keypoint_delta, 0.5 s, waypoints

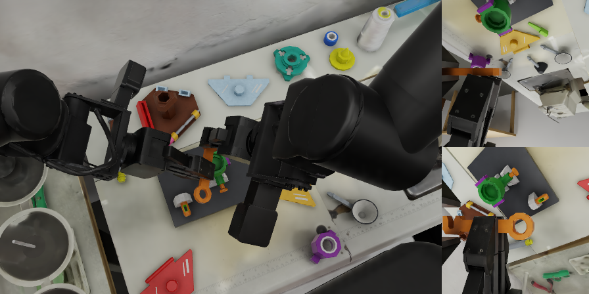R -4 585 223, -47 82 32, -84 -53 10, 35. L -28 597 180, 84 54 -10, 53 -84 -7, 8. Camera 799, 0 94 35, 100 0 0

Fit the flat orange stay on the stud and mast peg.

R563459513500509464498505488 L500500500496507500504493499
